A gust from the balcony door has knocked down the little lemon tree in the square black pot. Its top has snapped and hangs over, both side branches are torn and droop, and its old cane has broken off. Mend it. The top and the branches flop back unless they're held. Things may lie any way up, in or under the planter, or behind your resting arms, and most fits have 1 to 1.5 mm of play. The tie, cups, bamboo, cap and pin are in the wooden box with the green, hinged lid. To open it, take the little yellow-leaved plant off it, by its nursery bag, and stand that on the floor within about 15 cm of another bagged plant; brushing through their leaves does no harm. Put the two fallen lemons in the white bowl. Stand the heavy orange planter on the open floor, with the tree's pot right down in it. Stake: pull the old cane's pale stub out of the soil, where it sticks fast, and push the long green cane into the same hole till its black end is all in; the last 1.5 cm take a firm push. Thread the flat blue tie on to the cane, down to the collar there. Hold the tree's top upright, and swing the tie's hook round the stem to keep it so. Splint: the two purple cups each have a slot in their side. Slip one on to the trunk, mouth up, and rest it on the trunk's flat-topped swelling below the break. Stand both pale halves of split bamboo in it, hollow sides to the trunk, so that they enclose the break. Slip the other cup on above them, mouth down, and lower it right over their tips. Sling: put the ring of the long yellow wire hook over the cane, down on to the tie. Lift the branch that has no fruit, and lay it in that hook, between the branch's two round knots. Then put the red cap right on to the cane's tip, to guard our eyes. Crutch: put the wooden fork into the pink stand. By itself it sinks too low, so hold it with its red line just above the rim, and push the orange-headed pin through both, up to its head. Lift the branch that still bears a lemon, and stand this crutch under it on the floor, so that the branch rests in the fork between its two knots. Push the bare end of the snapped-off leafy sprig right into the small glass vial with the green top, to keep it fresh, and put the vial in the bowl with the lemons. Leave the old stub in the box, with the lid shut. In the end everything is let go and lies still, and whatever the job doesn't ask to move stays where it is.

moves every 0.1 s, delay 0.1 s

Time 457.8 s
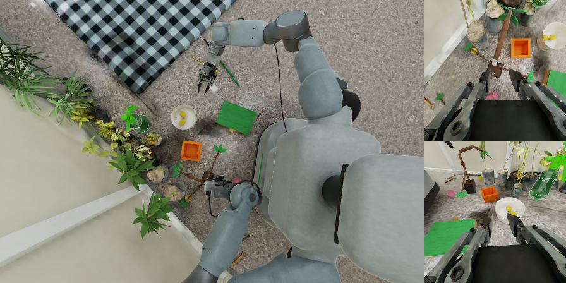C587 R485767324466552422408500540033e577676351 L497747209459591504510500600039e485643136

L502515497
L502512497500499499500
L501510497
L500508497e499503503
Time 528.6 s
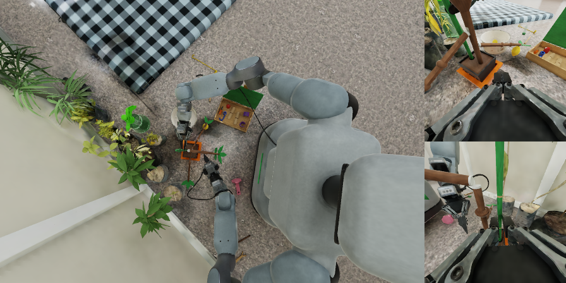C587 R461767246493532406400498507010e546698323 L488788244462551577590500545000e515686122

R505505502501516499492
R506505501501516499492
R507505500501502499492
R507505500501488499492
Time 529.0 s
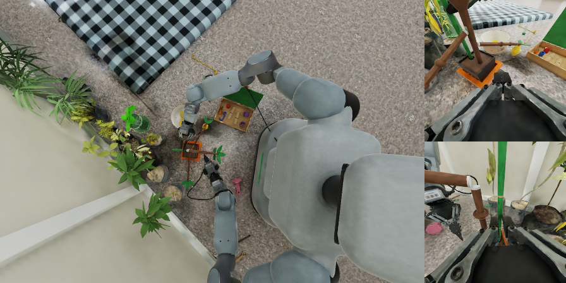C587 R461767246475532408403498525010e555698327 L488788244462551577590500545000e515686122

R501505502501483499492
R501506502501483499492
R500506502501498499492
R499505502501512499492
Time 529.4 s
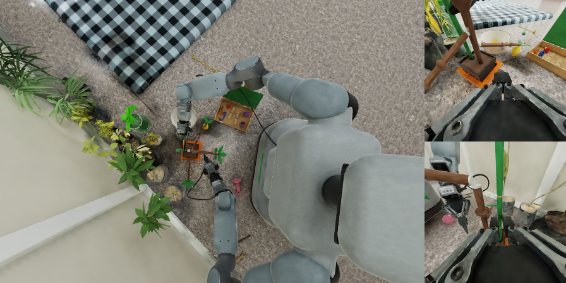C587 R461767246493532406400498507009e545697322 L488788244462551577590500545000e515686122

R506505502501509499492
R507505501
R503505501
R503505502
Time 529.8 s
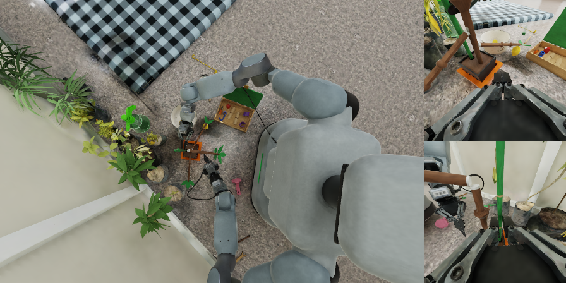C587 R461767246484532407401498516009e551698326 L488788244462551577590500545000e515686122

R503505502
R502505502
R502505502
R502505502
R502505502
R502505502
R502505502
R502505502
R502505502
R502502501
R501499500500500500492
R501499500500500501520
R501500500500500501520
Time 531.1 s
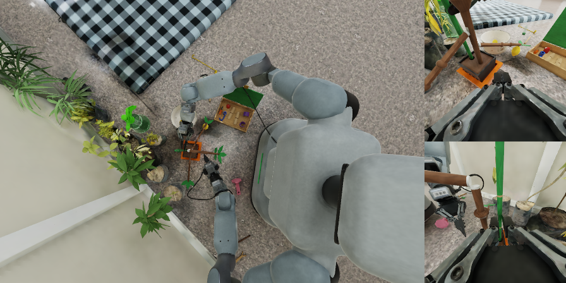C587 R461767246484533407401498516011e551698326 L488788244462551577590500545000e515686122

R500498499499500500516
R496494498498500501505
R495493498
R494491497
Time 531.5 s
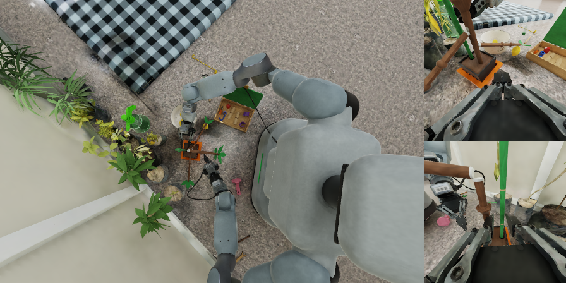C587 R463770247485534407401499515028e551698326 L488788244462551577590500545000e515686122

R494491497
R495491497
R495491497
R495491497
R495491497
R495492497
R495492498
R495492498
R495491497
R495491497
R495491497
R495491497
R495491497
R496494499
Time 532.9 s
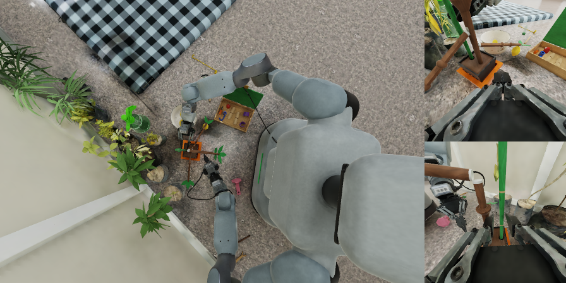C587 R463769246485533407401499515028e551698326 L488788244462551577590500545000e515686122

R497496499
R498498500
R498498500
R498498499
R499498499
R499498500
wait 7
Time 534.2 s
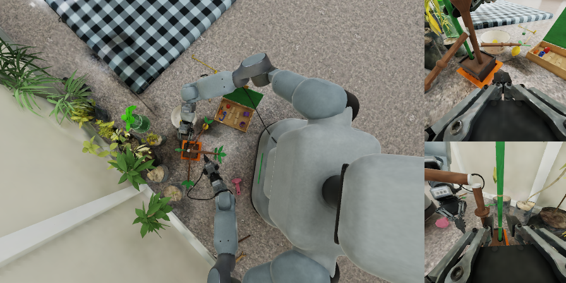C587 R462767246485532407401498516028e551698325 L488788244462551577590500545000e515686122

R499500500
R499501501
R499501500500500500472
R499500499500500500472
R500500499500500500483
R500500499500500500492
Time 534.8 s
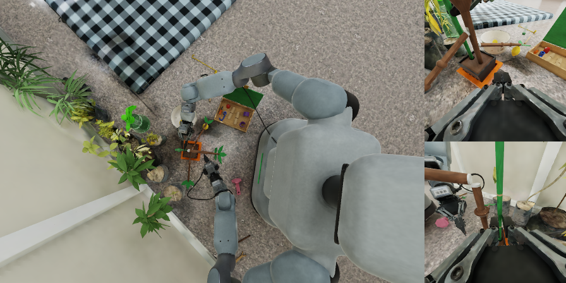C587 R462768246485532407401498515009e550698325 L488788244462551577590500545000e515686122

R500500499500500500492
R500500500500500500492
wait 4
R501502500500493500492
R502504500500486500492
R498506501501498500492
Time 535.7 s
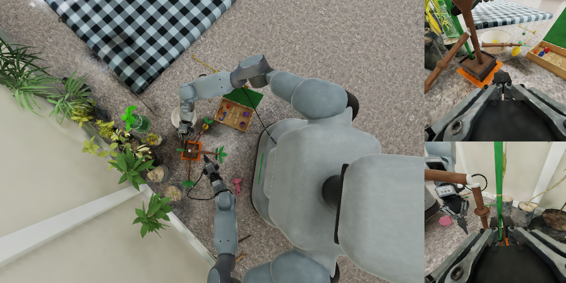C587 R463767246492531405400497508009e549698324 L488788244462551577590500545000e515686122

R497507501501513499492
R504506501500516499492
R506507500500515499492
R507507499501502499492
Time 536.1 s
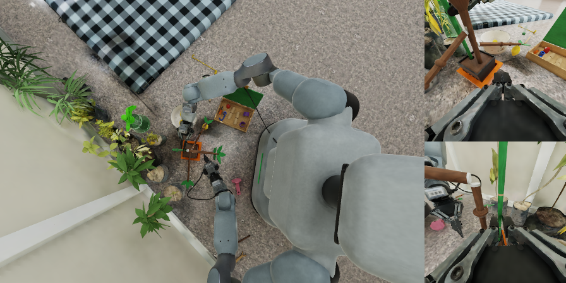C587 R460768246477531408403497523010e552698325 L488788244462551577590500545000e515686122

R508508499501488499492
R504509501502483499492
R503510502502484499492
R502510503502498498492
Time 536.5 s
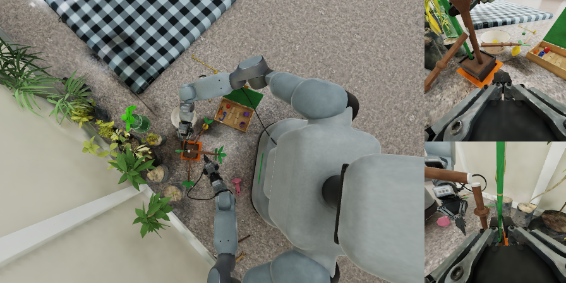C587 R462767245491530405400496508009e548698323 L488788244462551577590500545000e515686122

R501510503502512498492
R507510503501516499492
R508509501501516499492
R508509500502502498492
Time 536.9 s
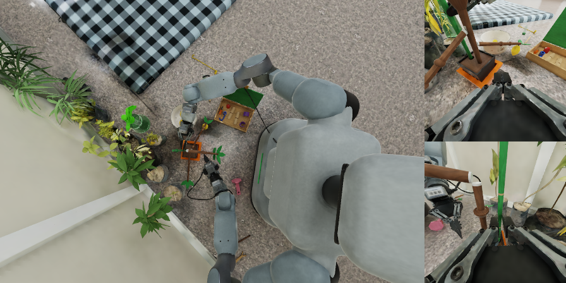C587 R460768246477530407403496523010e552699325 L488788244462551577590500545000e515686122

R509509500502487498492
R504509502502483498492
R503510503502484498492
R502510503502498498492
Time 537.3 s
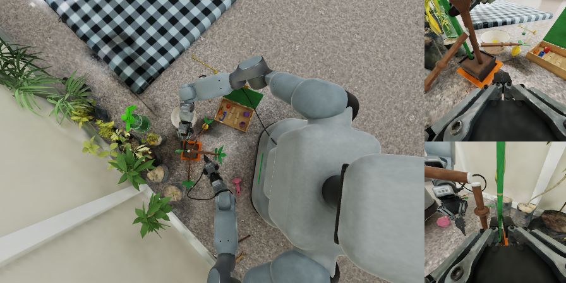C587 R462768245491530405400496509009e548699323 L488788244462551577590500545000e515686122

R501510503502512498492
R507509503502516499492
R509509501502515499492
R509509500501501498492
